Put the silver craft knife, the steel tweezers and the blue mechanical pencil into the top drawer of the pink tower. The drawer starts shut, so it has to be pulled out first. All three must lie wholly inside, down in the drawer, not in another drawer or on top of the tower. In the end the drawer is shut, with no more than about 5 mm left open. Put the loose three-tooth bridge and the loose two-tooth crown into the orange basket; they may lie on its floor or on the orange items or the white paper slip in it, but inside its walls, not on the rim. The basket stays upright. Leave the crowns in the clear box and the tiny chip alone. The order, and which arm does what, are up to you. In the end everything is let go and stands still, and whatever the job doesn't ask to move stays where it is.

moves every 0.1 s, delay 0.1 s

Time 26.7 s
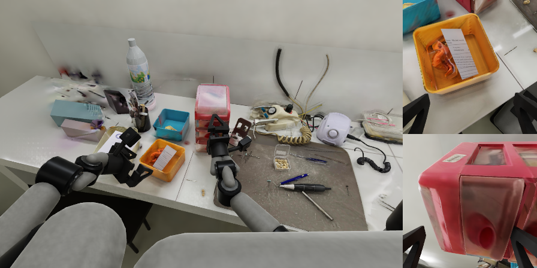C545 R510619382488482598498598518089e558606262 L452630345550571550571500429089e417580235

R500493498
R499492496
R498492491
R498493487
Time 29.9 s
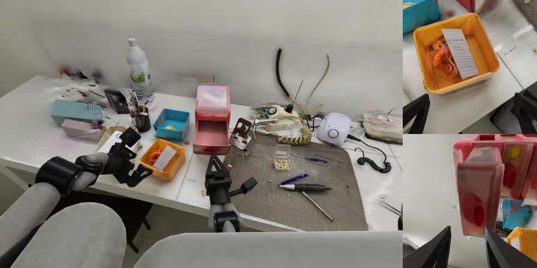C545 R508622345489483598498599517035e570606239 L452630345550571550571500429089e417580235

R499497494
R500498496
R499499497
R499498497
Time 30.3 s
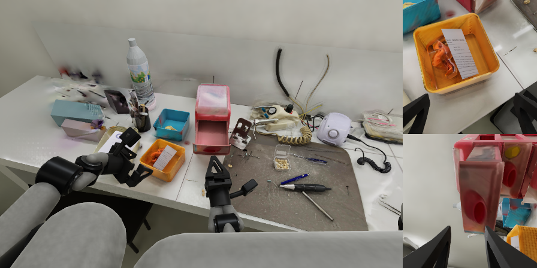C545 R507622343489483598498599517035e571606239 L452630345550571550571500429089e417580235

R499499497
R499499497
R499499498
hold
hold
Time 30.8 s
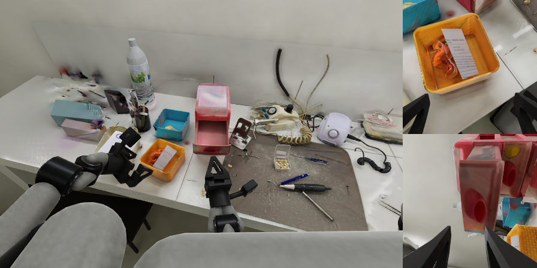C545 R507622343489483598498599517035e572605239 L452630345550571550571500429089e417580235

hold
R514495497500497495500
R528492494499495491500
R536494494498494488500
R536495494499494488500
R536494494499494488500
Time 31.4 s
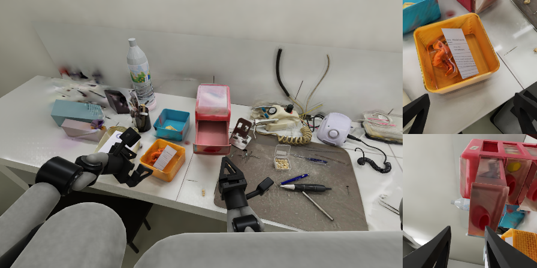C545 R518619340481485597507598516035e585600239 L452630345550571550571500429089e417580235

R532496494498494489500
R522499497498496493500
R518500498498497494500
R516498498498497495500
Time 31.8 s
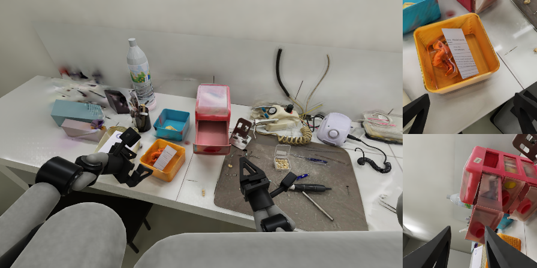C545 R529616338473488596519597517035e600590240 L452630345550571550571500429089e417580235

R517498498499497494500
R514499499499498495500
R511499499499498497500
R509497500499499498500e511484508
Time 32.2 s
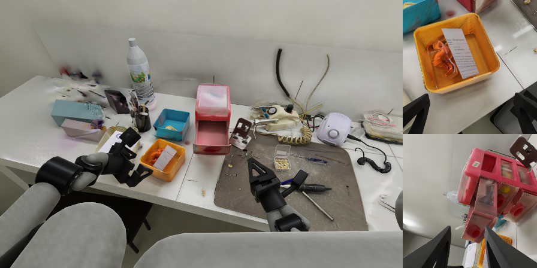C545 R534616336470492595524596516035e606583241 L452630345550571550571500429089e417580235

R508497500500499497500e510484509
R508497500500499497500
R509498501500499498500
R507498500500499498500
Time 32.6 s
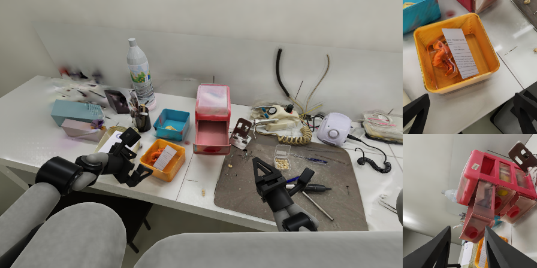C545 R538615336468493594528595517035e610578243 L452630345550571550571500429089e417580235

R505499500
R502498502
R501498502
R501498502
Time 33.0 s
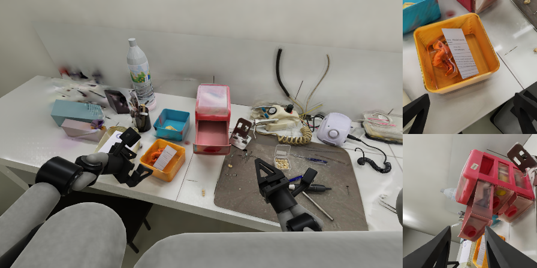C545 R539615335467494594529594517035e611576243 L452630345550571550571500429089e417580235

R501498502
R501498502
R501498502
R501499502
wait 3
R501499501501499499500e501498500
R503496504505499497500e501499500
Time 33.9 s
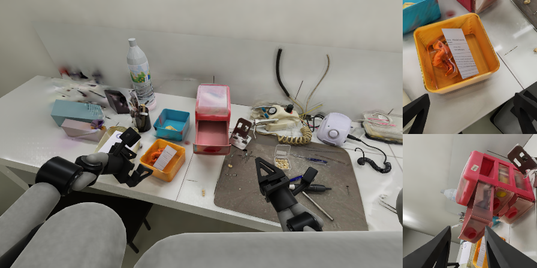C545 R539615336467493594529594517035e611576244 L452630345550571550571500429089e417580235

R505492508510497494500e500501501
R509491511515496489500e500501501
R510489513519495485500e499503501
R511491512521493482500e499504501
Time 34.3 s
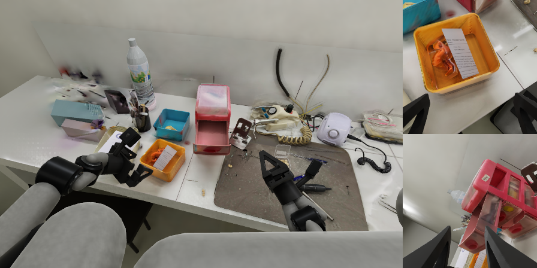C545 R543611341462481591538586534035e611576244 L452630345550571550571500429089e417580235

R514492513523492478500e499504501
R517498511523491475500e498505500
R520505510522490472500e498506500
R526512509520491469500e498505500
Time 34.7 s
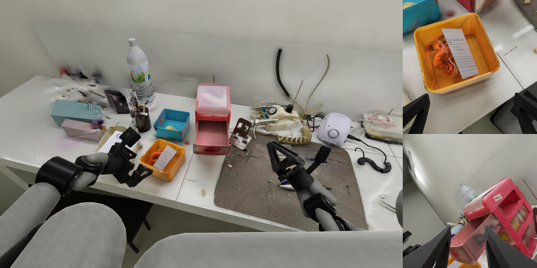C545 R550607347443468576556553564035e611578245 L452630345550571550571500429089e417580235

R533520508516491466500e498505499
R543528507512492464500e499504498
R555535505507494464500e499504498
R566541501501496464500e498504497
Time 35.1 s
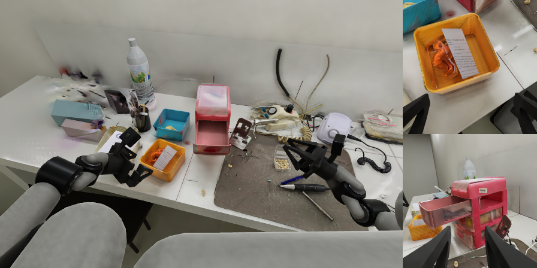C545 R566614352423486562562505579035e611580245 L452630345550571550571500429089e417580235

R577542496497498465500e498503496
R586541489492501467500e498503496
R593540480488504470500e498502495
R595536470485506474500e498502495
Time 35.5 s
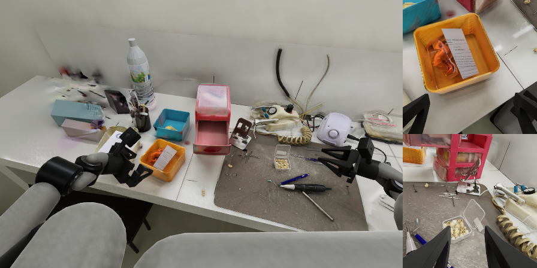C545 R600629350425528560556478580035e610581244 L452630345550571550571500429089e417580235

R594533460483509479500e498502495
R588527453482511483500e497502494
R579524446481511487500e497502494
R567520443482511491500e497501495
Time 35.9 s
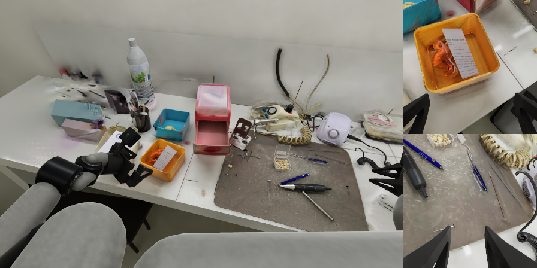C545 R639639335446561558559478578035e610582242 L452630345550571550571500429089e417580235

R556517444484511494500e498501494
R544514448486510496500e498501494
R532511455489509498500e498501494
R521508466492507499500e498501495
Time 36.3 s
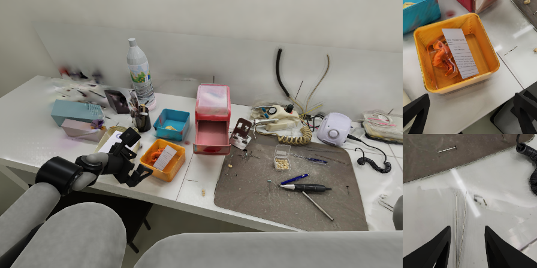C545 R662644315461576552569487571035e609582241 L452630345550571550571500429089e417580235

R511507478494504500500e498501497
R504505489496502500500e499500499
R501503495
R501501496
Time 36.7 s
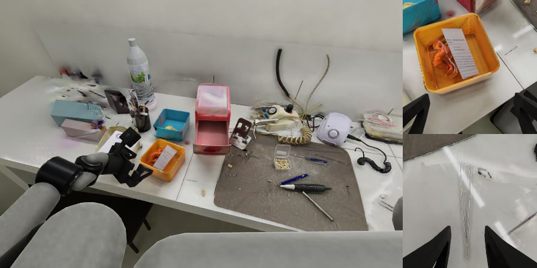C545 R666646308464579549573491568035e609583240 L452630345550571550571500429089e417580235

R500502497
R500502497
R500501498
R499501498
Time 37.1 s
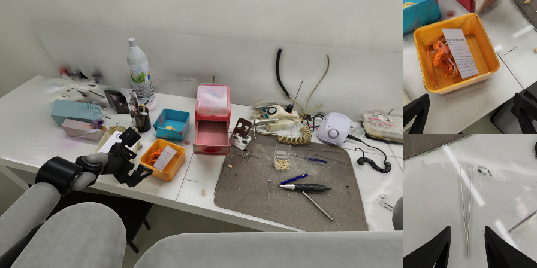C545 R666646307464580549573491568035e609583239 L452630345550571550571500429089e417580235

hold
hold
hold
R501498500
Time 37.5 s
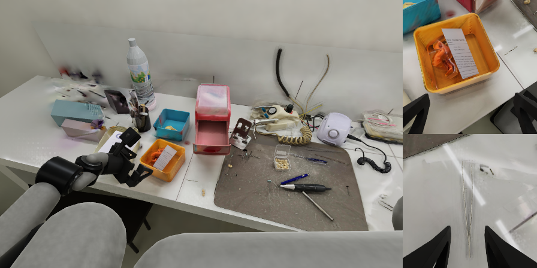C545 R666646307464580548573492568035e608583239 L452630345550571550571500429089e417580235

hold
R496505506500499500500
R492512511
R490517515501498500495
R491516515502498500495
R492516514
